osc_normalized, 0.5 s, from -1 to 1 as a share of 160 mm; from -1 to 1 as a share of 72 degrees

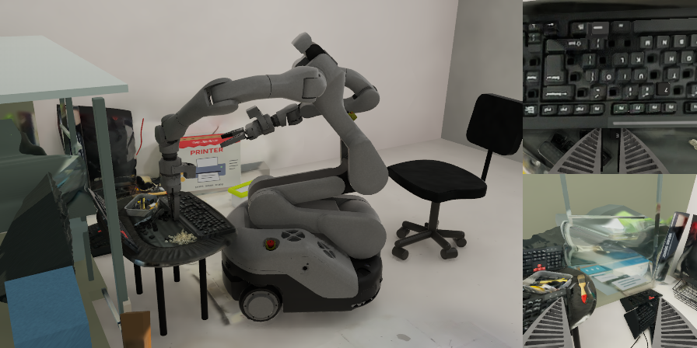R 336 -263 213, 93 0 -36, 1 -100 2, 119. L 518 110 19, 0 -2 -100, -46 89 -1, 21. Base. Camera 249 1891 837, -4 -94 -34, -100 4 0

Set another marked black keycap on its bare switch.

[0.000, 0.000, 0.000, 0.000, 0.000, 0.000, -0.98, -0.003, 0.030, 0.009, 0.008, 0.001, 0.003, 0.63, 0.000, 0.000, 0.000]
